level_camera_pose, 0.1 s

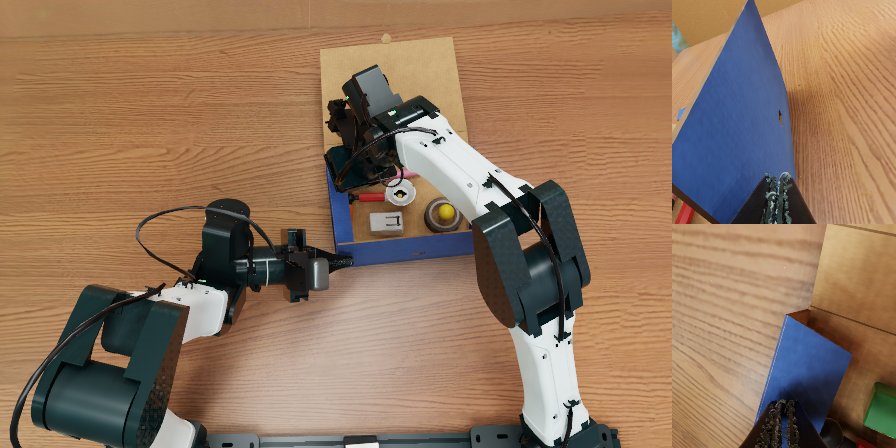R -3 848 401, -44 90 7, 84 38 39, 0. L 5 793 246, 97 22 13, 4 37 -93, 0. Camera 895, -1 93 36, 100 1 0
R499712350456590507584538539000 L501698311597522513504537407000

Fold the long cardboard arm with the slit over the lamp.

R501716350461592506586534538000 L501694321597521513503541409000
